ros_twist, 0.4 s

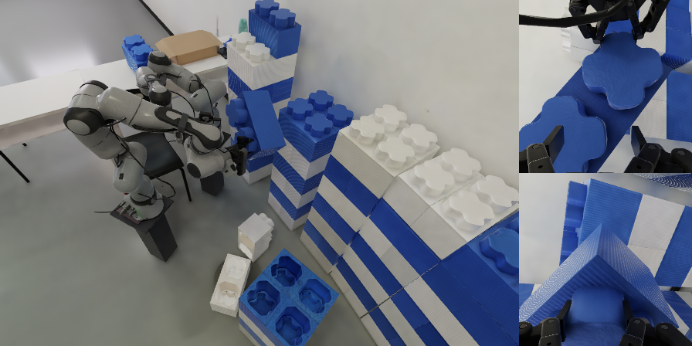R 405 60 918, 24 92 -30, 8 -33 -94, 55. L 225 71 946, 82 56 -15, 0 -26 -97, 74. Camera 830 -780 1866, -26 58 -77, 89 46 5

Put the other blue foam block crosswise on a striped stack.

right_twist: {linear: {x: -0.001, y: 0.001, z: 0.001}, angular: {x: 0.00, y: 0.02, z: 0.00}}
right_gripper: {position: 0.015}
left_twist: {linear: {x: 0.013, y: -0.006, z: -0.033}, angular: {x: -0.03, y: -0.09, z: -0.04}}
left_gripper: {position: 0.075}
